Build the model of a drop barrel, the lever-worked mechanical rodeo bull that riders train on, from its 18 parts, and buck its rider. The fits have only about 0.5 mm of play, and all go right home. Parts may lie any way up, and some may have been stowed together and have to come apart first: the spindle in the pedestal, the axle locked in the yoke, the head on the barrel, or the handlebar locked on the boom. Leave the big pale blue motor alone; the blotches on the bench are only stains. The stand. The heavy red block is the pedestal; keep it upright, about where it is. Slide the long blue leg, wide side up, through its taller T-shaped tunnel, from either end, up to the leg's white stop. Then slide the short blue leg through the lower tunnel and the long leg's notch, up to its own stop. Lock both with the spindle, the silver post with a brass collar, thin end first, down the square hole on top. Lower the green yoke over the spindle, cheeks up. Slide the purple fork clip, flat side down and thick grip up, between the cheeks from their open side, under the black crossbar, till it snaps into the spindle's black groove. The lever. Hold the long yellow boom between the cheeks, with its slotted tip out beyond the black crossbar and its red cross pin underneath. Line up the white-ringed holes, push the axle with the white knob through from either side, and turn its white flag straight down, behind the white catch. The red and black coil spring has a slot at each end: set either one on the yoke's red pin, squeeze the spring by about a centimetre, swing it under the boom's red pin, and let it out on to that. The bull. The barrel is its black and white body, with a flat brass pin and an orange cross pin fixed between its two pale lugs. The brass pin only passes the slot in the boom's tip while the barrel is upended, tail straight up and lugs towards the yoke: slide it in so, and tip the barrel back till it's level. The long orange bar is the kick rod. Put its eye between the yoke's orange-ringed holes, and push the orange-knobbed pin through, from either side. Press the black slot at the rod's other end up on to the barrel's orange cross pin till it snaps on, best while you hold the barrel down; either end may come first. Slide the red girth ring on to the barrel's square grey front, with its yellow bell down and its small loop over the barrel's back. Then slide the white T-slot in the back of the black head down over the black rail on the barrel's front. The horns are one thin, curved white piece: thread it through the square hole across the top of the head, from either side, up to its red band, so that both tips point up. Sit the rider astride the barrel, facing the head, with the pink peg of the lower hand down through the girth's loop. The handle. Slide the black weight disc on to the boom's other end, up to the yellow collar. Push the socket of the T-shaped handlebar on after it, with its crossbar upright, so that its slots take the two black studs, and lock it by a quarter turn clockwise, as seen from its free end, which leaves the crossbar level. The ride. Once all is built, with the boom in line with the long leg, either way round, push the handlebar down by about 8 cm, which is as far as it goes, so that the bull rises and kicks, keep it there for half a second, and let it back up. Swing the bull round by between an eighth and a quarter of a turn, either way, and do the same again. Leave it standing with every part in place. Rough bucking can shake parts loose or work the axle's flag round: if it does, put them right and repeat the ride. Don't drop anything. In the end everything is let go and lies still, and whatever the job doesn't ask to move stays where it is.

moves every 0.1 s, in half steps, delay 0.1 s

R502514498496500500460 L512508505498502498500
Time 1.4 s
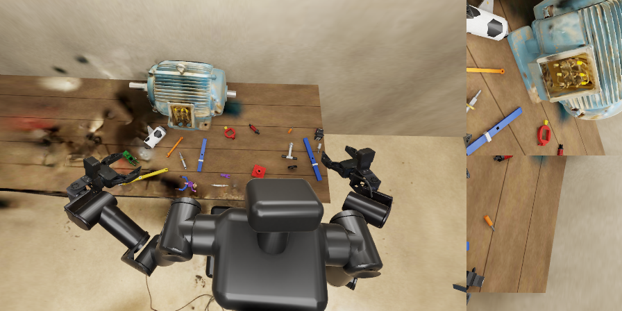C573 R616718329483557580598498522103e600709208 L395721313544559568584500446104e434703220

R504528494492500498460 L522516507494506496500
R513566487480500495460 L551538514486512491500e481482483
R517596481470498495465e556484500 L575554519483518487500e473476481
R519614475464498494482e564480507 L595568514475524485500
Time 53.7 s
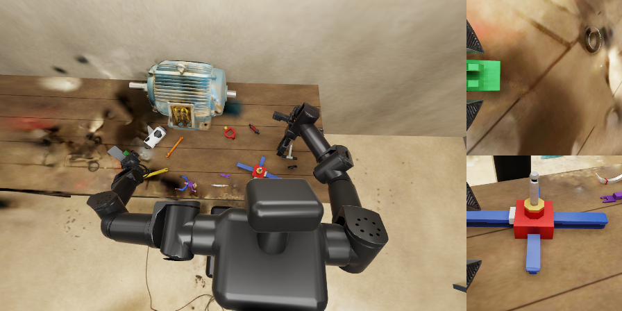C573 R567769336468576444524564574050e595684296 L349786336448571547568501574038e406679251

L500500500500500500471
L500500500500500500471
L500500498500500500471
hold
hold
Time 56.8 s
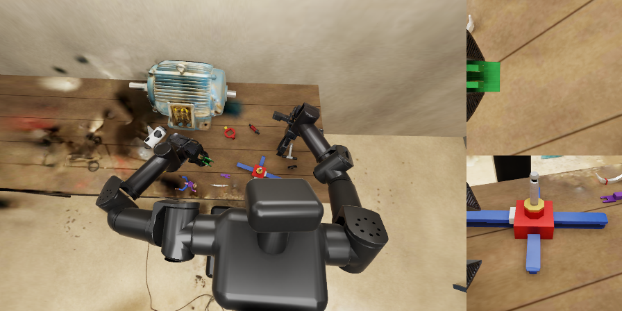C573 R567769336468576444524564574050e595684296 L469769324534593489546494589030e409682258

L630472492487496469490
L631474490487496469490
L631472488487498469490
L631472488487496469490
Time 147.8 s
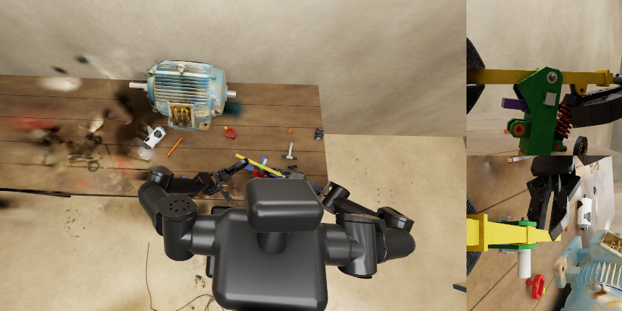C573 R551770310418538542545499589025e643687239 L524763324583489555517598494016e430695276

R506502498506500510490
R504502500502500504490
R502502500498502494490
R500500500494500490490
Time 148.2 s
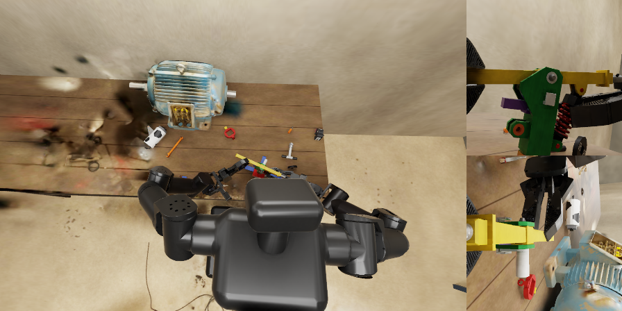C573 R551770310416533543546499589025e641690239 L524763324583489554517598494016e430695276

R500500500494500490490
R500500500498500494490
hold
hold
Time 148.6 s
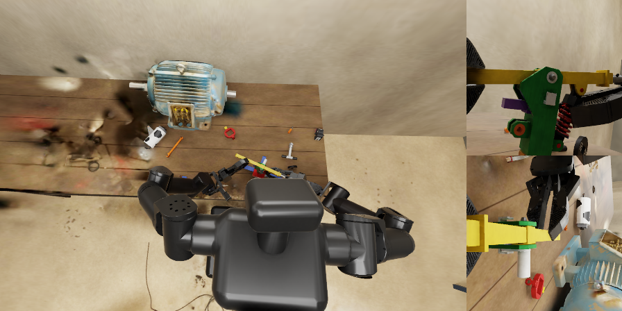C573 R551770310418538543546499589025e643687239 L524763324583489555517598494016e430695276

hold
R500500500500500500527
R500500500500500500527
R500500500500500500524
R498500500500500500510
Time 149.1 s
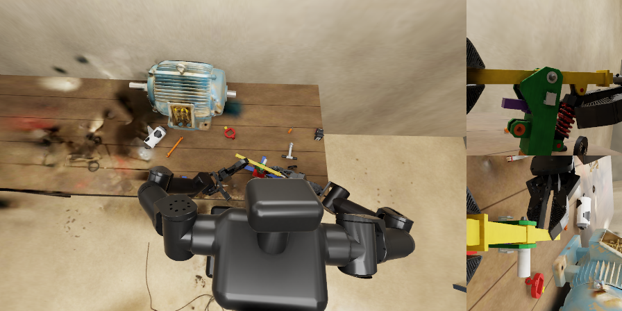C573 R551770311418538543546499589044e643687239 L524763324583489555517598494016e430695276

hold
hold
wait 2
R504496494
R512492491
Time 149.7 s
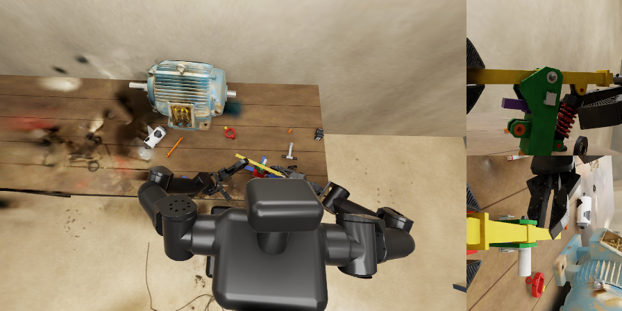C573 R552770311418538543546499589050e643686239 L524763324583489555517598494016e430695276

R531486481
R543480476
R563510517492520498500
R575540561488540495500
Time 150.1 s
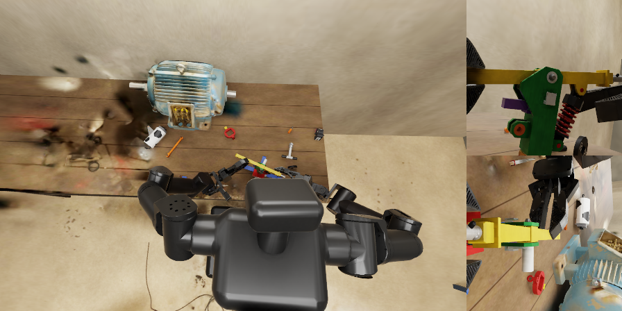C573 R559768309420539545549499587050e646683237 L524763324583489555517598494016e430695276

R568544583486548495489
R556534593484550497489
R536522592486552497491
R522516591488552499500e476532499
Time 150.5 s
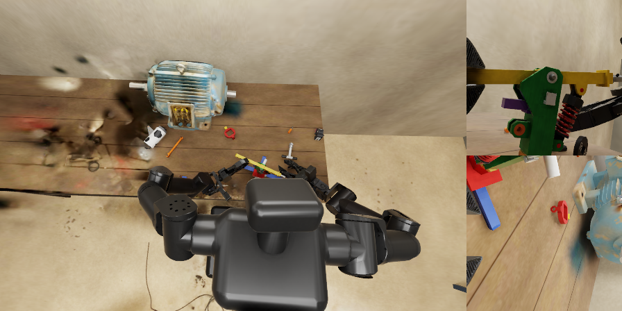C573 R574777326442548566577505564041e645685237 L524763324583489555517598494016e430695276

R510512585486550501500e468540501
R512512583484552501500
R508506580484550499500
R508502582486550499500
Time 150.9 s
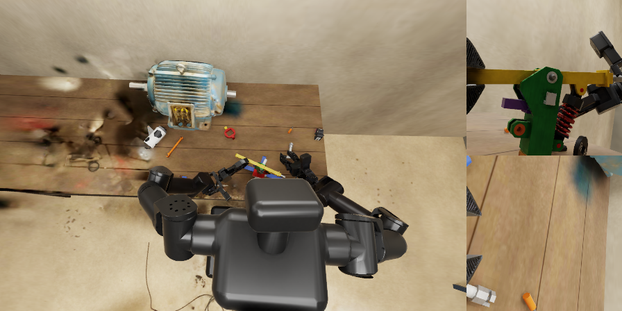C573 R579781343471558576595509529040e638692239 L524763324583489555517598494016e430695276

R510496583486550499500
R513500579484550499500
R515494579484550499500e424546549
R515490575482552499500e413542556
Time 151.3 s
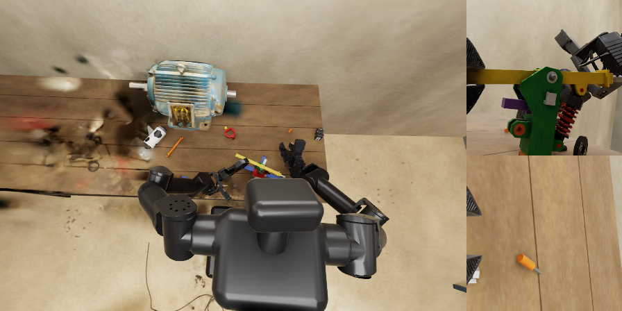C573 R583783359505569572599507486040e625702249 L524763324583489555517598494016e430695276

R515488569482550501500 L498500496500494500490
R515488565482548501500 L496500494500488500490
R514488551486540499500 L493500482498476500490
R506488540488530501500 L491502474498464498490
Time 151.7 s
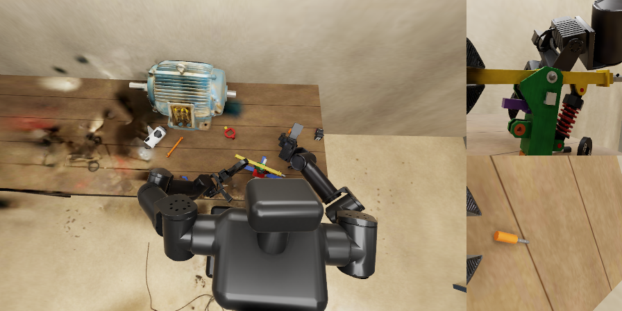C573 R587782369527577557590502456040e611706260 L524763323579489560517599496016e430696273

R505496522492520502500 L491502468498460498490
R503494516496512502500 L495502466498458498490
R502500506498506500500 L499502470498464498490
R500498504 L501502474496470498490
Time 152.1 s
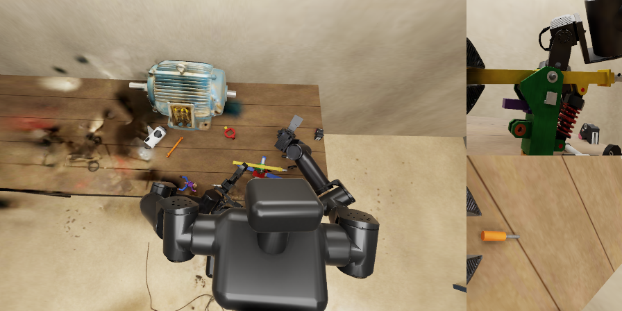C573 R588781374533580549583500445040e604706267 L522763318560488579517598502016e432702264

L503502482496480498490
L503502486498488498490
L502502492
L502502496
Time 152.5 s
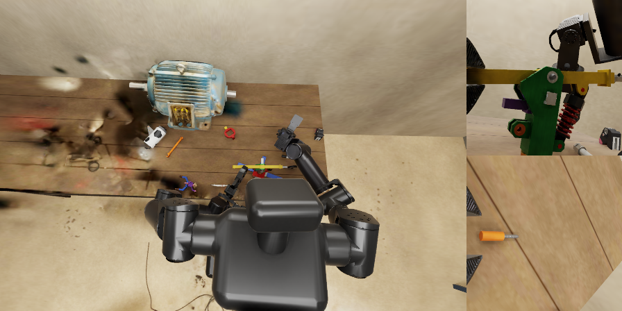C573 R588781374534580549583500444040e603706268 L522763315549488586517598504016e435706258

hold
hold
hold
L502500498498500500527
L502500498498500500527
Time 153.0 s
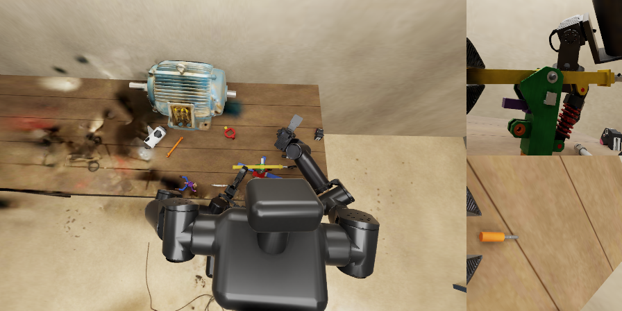C573 R588781374534580549583500444040e603706268 L522763315549488586517598503017e436706258

L502498498500500498523
L502496498500500498509
L504496498
L504494500
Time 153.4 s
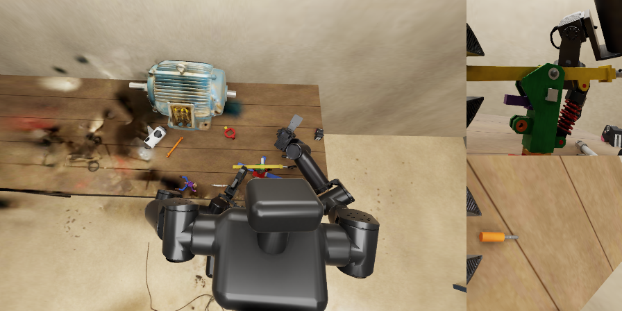C573 R588781374534580549583500444040e603706268 L521764315549489587517599503042e436706258

L504494500
L504494500
R510520510498502502500 L500494492
R517540521498504502500 L495496486
R521540527 L485498467
R517536525498504500500 L478502455
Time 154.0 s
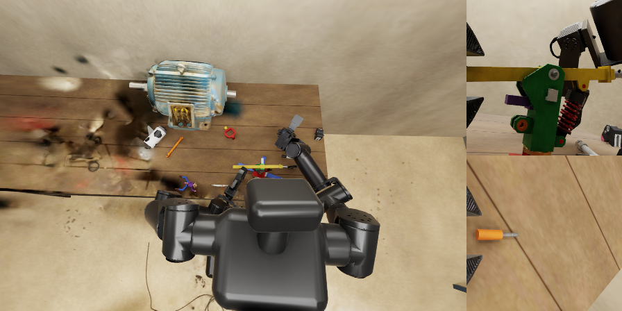C573 R590787376534581548582500443040e600705270 L520764313548489587517599503042e434706257

R515530521 L448508462486496493500
R509524520 L419510476472490489500
R507516514 L393514513465484486495
R506512510 L388520539459482484495
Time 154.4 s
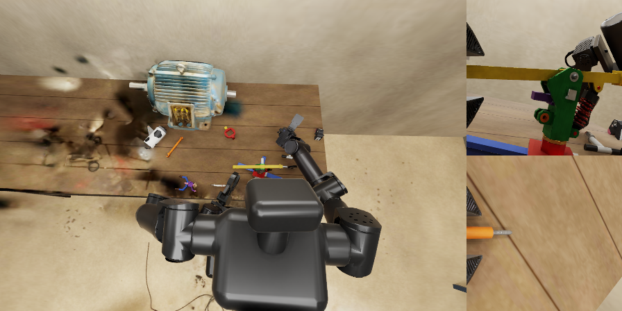C573 R593793380534582546581500441040e596703276 L505768307543503590524596485041e425699254

R502504508502498500460 L387518561459480486495
R500500504500498498460 L391516569459478486500
R500502500500498498470e510492508 L395512573459478486500
R500504498498500500488e512492509 L397510576460478488500
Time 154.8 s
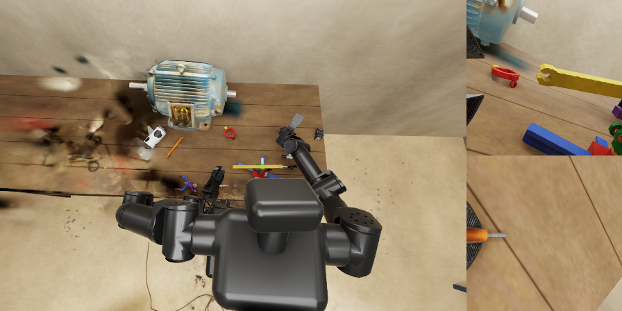C573 R593793381534581547581500441012e595702277 L485775317532528591535585461037e413688255

R504502496498498498488 L395506575462478488500
R504502496498498498488 L397506576461478486500
R502504496 L395502573461476486500
R500504498 L397496576465476486500
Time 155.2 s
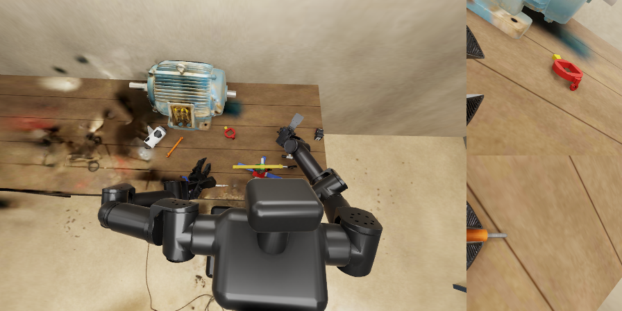C573 R593793381534581547581500441012e596701278 L464781329521556580550564442037e405674256

R500504498 L397494572465478486500
R500504496 L393492569465476486500
R500504496 L391488569465476486500
R500502496 L391486567465476484500
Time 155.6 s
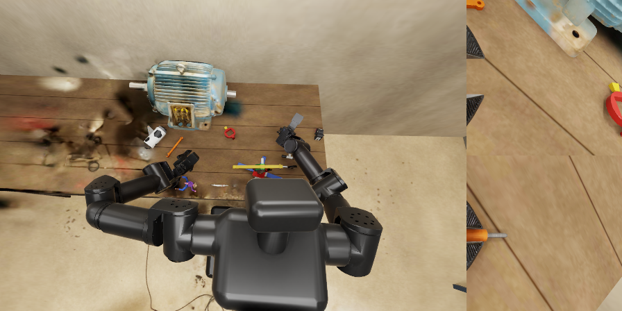C573 R593793381535581547581500441012e596701279 L440784340516580558569533435037e401665259

R500502496e512494505 L393480563467476487500
R500504496e512492507 L397478558466476489500
L420476551474480489500
L440476545482484491500
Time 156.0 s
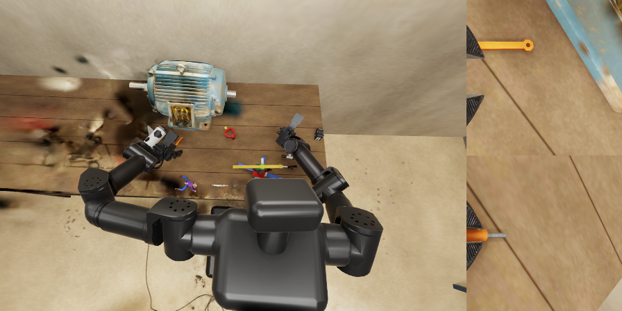C573 R593793381534581547581500442012e597700279 L421783346517591539580511441037e401662263

R502504498 L465482530488490493500
R502504498 L481482527494494496500
R500502496 L495490518
R500502496 L501494514
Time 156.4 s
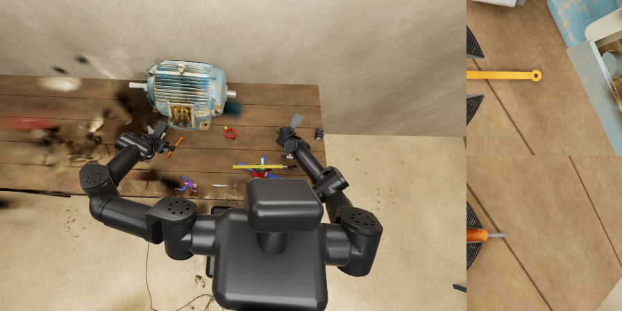C573 R593793381534581547581499442013e597700280 L413780350518593531584502446037e403663267

R500504496 L506496508
L506496508
L506496508
L504498506
L504498504
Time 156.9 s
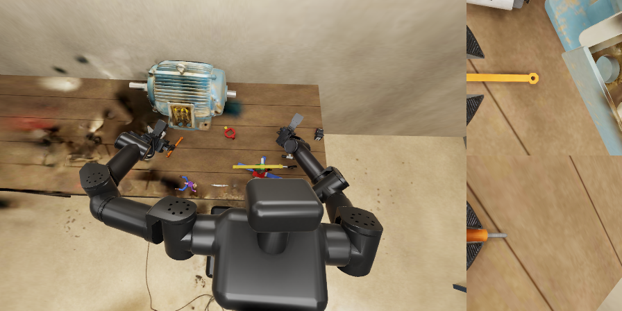C573 R593793381535581547581499442013e597700279 L413780351518593531584502446037e403663267

L504498504
L504498504
L502498504
L502498504
L502498504
L502498504
L502498504
L502498502
hold
hold
hold
hold
L500500502
hold
hold
hold
hold
L500500500
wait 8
L504520506502498500500
L507542512504498498500
L516552509
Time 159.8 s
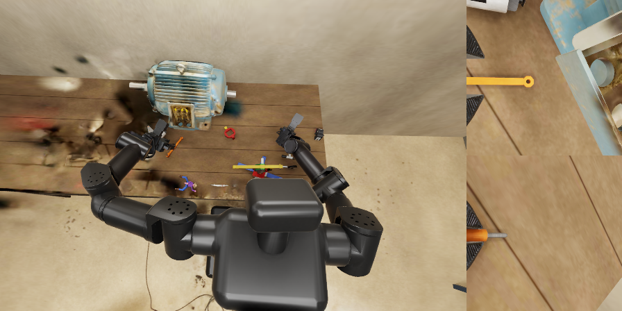C573 R593793381535581547581499442013e597700279 L414782353518593534585503447037e404665268

L512552505
L512542505
L510536504
L508528502
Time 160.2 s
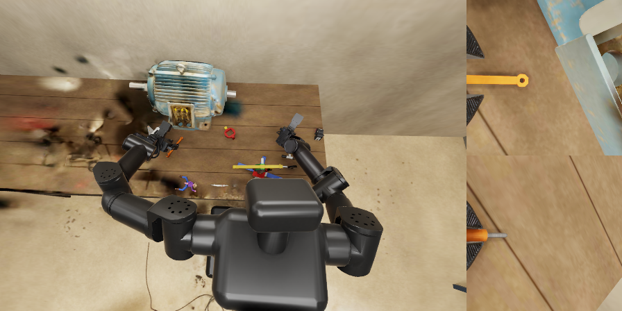C573 R593793381535581547581499442013e597700279 L416791356518592534585503447037e409672272

L506522500
L504514498500500500464
L502508494500500500464
L502506494500500500474
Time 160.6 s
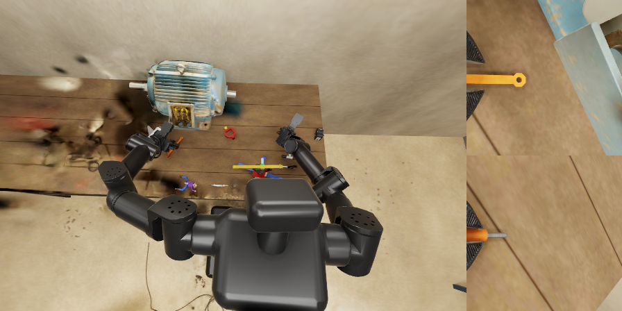C573 R593793381535581547581499442013e597700279 L416793357518592534585503447018e410674273

L500504496498500500492
L500504494498500500492
L500504494498500500492
L500504494
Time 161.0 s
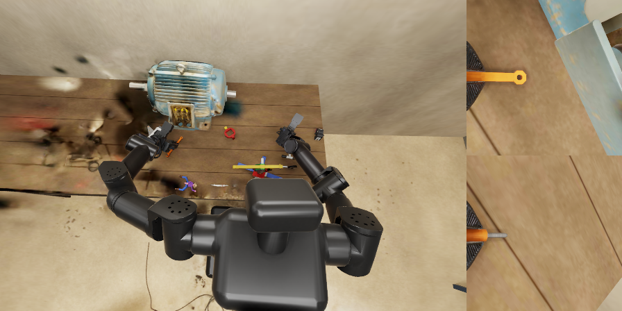C573 R593793381535581547581499442013e597700279 L416793357518592534585503447010e410674273

L500504494
L500504494
L500504494
L500504496
L500504496
L500504496
L500504496
L500504496
R500496498 L500496496
R500488498 L500488496
R498470496502498502490 L504470498502502502492
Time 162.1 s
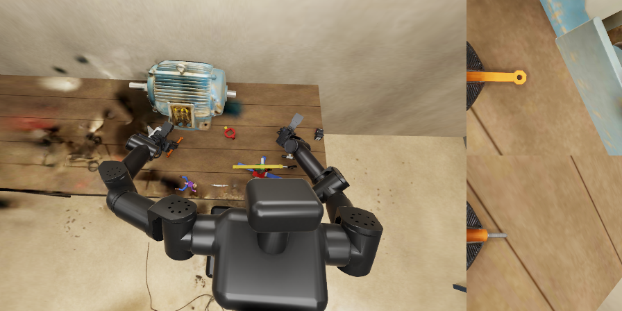C573 R593793381535581547581499442013e599700278 L417793356518593533585502447010e410673273

R498454498506498506490 L508454504506504504491
R492454464517488523490 L544452500521518513491
R481456431524478537490 L578458495533530523491
R487468389524476539490 L603474469533534525491
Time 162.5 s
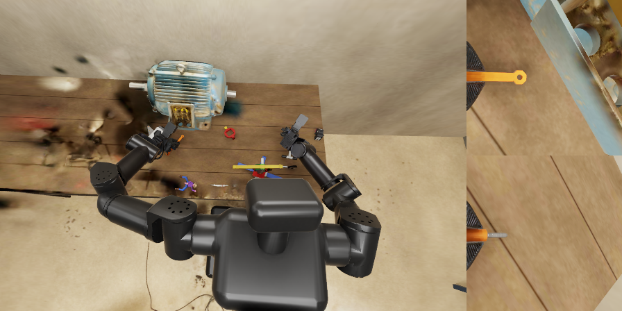C573 R591784377521580556584514448013e611701268 L422785357513590542579516441010e406668269

R483466377524476539490 L606480461535532526491
R486478363518478537490 L606484453537530524491
R492484360516480535490 L608488447537530522491
R482492359515482531490e547458378 L609490439537530520491
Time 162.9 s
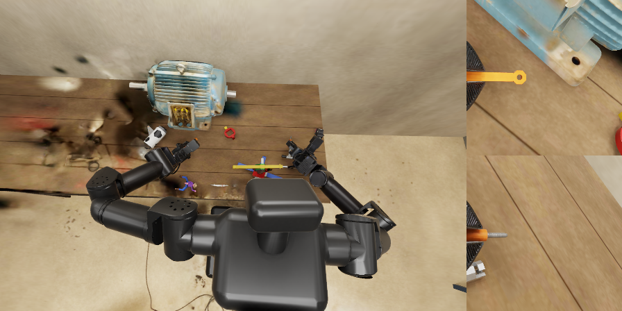C573 R587777354488570570582546468013e633697241 L442780351507577564558549435010e403667263

R474500359511486525490e527464391 L611492437537530520491
R458504364507490522490 L611496431537530520491
R450504368505490520490 L613494427537530518491
R433506373505490520490 L612496421537530518491
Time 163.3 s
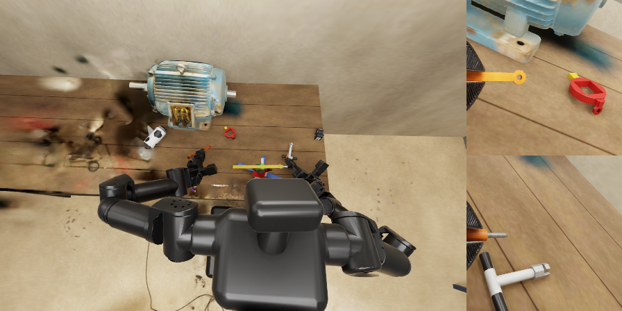C573 R580776327469559574575564481013e639690220 L462776340511555583533576444010e407675261

R427512375503492520490e475496427 L610498421537530518491e544564504
R415510384503492522490e465506430 L608500417537530518491e552568504
R417508394503492524490 L607496423539530518491
R400502418505490524490 L609498427539528516491
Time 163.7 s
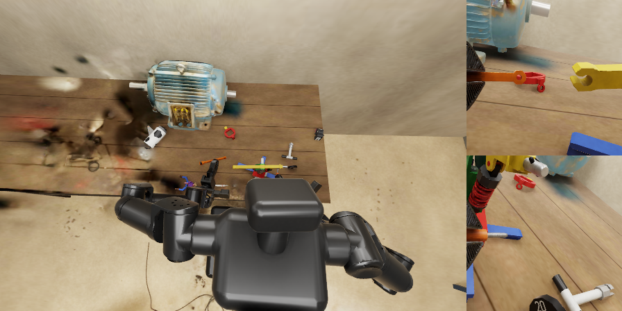C573 R564777304455550574565575490013e634689208 L483774325524531592510594466010e416689261

R383496437505490522490 L613502429537526514491
R381488475505492522490 L619500445534522507491
R388486501505492520490e434542489 L622498457532518503491
R437488527505496512490e456530500 L587502488520510501491
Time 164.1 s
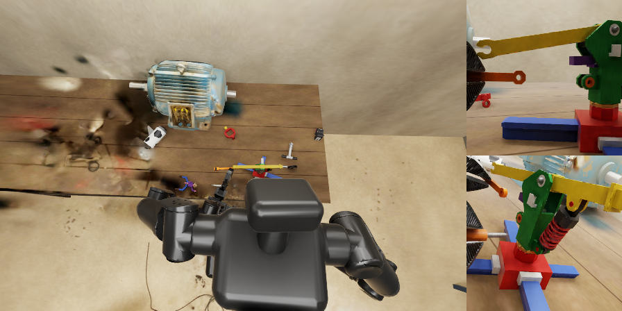C573 R541776293442539572553585496013e625694203 L505773313538507592497600493010e430702259

R486494539 L552510508508504498491
R507496534 L521508519
R501496524 L511502519
R501498512 L505500512
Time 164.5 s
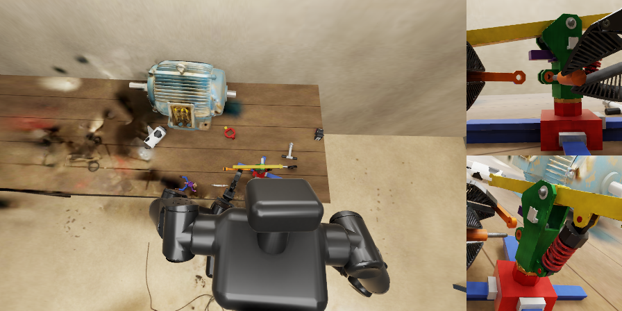C573 R536775298440536572550587498013e621698204 L515775313541501591496600500010e440708259

R502496508 L502498508
R502498506 L500498506
R502498506 L500498506
R502496506 L500498506
R500496506 L500498506
R500496506 L500498506
